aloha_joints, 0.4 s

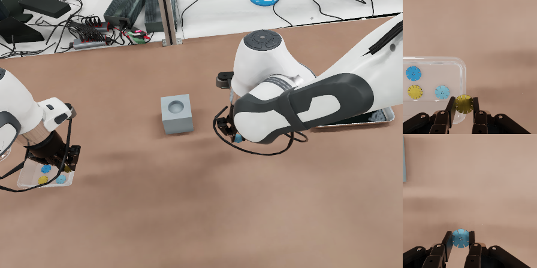R joints 30 23 7 -119 0 146 35, 476 -165 79, 0 6 -100, 3 -100 -6, 28. L joints -3 14 -21 -137 9 148 -27, 450 324 72, -2 0 -100, -8 -100 0, 28. Camera 57 -42 799, 52 -2 -85, -11 -99 -4
[-0.056, 0.240, -0.365, -2.386, 0.158, 2.579, -0.463, 0.32, 0.516, 0.409, 0.116, -2.079, -0.002, 2.547, 0.607, 0.32]

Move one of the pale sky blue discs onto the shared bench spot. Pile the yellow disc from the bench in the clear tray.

[0.074, 0.183, -0.290, -2.502, 0.130, 2.671, -0.232, 0.10, 0.682, 0.590, 0.102, -1.850, -0.064, 2.480, 0.817, 0.32]
